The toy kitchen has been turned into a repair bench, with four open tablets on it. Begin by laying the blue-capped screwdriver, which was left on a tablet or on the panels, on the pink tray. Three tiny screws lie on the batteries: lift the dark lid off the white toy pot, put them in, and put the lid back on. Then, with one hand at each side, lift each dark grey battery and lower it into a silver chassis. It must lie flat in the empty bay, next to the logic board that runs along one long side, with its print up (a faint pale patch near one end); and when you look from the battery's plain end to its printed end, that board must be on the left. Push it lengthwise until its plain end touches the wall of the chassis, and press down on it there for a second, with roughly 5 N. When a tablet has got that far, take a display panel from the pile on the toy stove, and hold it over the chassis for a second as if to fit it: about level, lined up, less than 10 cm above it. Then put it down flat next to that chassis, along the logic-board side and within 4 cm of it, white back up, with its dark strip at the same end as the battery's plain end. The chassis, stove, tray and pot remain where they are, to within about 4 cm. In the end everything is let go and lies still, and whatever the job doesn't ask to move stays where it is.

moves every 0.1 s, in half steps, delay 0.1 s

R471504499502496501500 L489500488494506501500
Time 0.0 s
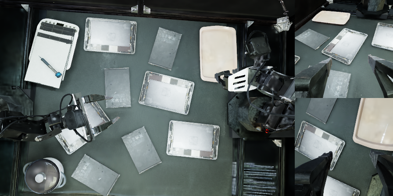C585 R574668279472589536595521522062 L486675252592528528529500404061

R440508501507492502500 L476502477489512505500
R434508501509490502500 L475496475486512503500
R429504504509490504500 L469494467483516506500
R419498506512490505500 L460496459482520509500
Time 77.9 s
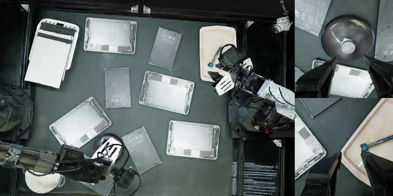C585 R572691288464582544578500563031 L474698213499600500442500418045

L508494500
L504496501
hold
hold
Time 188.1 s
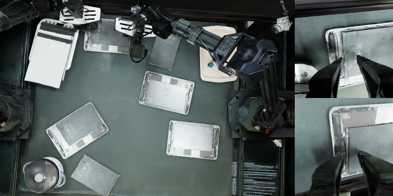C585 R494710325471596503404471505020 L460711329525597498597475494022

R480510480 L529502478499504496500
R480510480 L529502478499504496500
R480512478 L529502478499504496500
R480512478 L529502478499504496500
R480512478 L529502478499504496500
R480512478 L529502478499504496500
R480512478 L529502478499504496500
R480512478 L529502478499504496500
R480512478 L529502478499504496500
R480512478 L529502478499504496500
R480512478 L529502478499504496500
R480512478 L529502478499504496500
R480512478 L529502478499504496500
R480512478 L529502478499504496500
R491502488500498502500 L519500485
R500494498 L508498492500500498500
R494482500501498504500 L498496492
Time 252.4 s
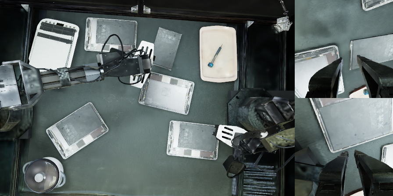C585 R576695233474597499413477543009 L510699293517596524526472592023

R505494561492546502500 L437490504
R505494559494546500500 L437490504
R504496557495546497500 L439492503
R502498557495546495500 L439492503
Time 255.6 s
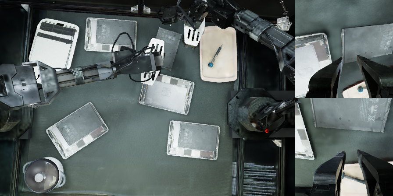C585 R548696315491597480526522594018 L523700295517595525524472593023

R449502573499502513500 L518518491
R463498555499502511500 L515512494
R467504548500502508500 L513512493
R468510545502500508500 L513514493
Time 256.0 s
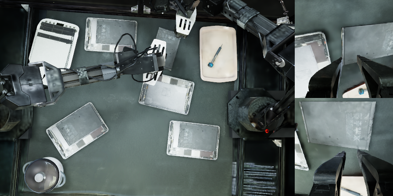C585 R541699324486597478526525593018 L525703295517595525524472593023

R470512543502500508500 L513514493
R473508538502500508500 L513510495
R481506530502500508500 L511510493
R489506521503500505500 L509506494
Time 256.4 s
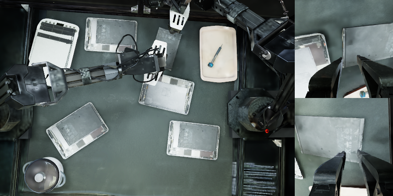C585 R537704329485596477526526593018 L526706295517595524524472593023

R492504517503500505500 L509504494
R494500516503500505500 L507502494
R493498514503500505500 L507504494
R493498514503500505500 L506502492
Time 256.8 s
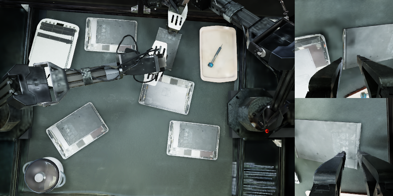C585 R536707329485596477526526593018 L526707295517595524525472593023

R493498514503500505500 L507504494
R493496514503500505500 L504504493
R493490514503500505500 L504502493
R495486514503500505500 L502500493
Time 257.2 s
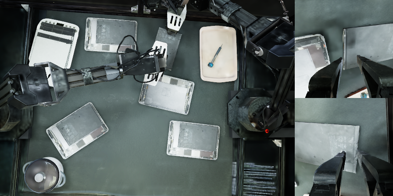C585 R536710330485596477526526593018 L526707295518595524525472593023

R495484512503500505500 L502500493
R495484514503500505500 L502500493
R497484511503500505500 L502500493
R497482511503500505500 L502500493
R497482511 L501500496
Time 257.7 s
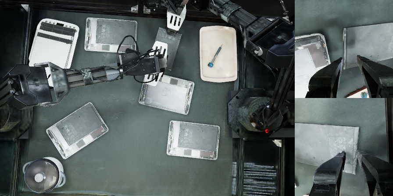C585 R536710330484596477526527593018 L526707295518595524525472593023

R498486507
R497488505
R499488504
R499490502
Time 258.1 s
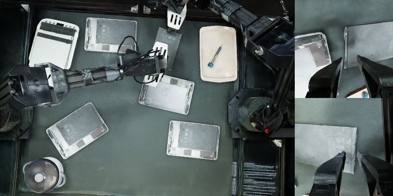C585 R535709331483596478526526593018 L527707295518595524525472592023

R499494502
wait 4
R502504500500500498500 L500506500
R506510500 L500512498
R508516498497500497500 L498516499
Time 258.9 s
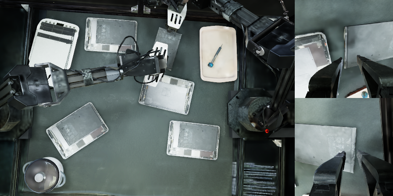C585 R535708331482596478525526593018 L527708295518595524525471592023

R509520496497500495500 L496520499499502502500
R509524494495500495500 L496520499
R506526492495500495500 L498516499499500504500
R506530490495500495500 L498514499
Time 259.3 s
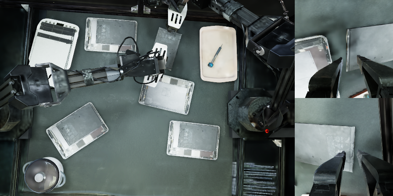C585 R536708332483596478526526593018 L526710294517596524526472592023

R506532490495500495500 L499512502
R506530490495500495500 L502504501
R506526490495500495500 L502504501
R506524490495500495500 L500504502
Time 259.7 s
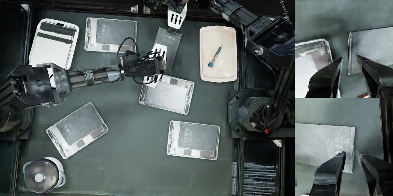C585 R536709331483596478526526593018 L526711294516596524526472592023

R506524490495500495500 L500504500
R506522492495500495500 L500504502
R506522492495500495500 L500504500
R502516493 L500504500
R501508496 L500504502
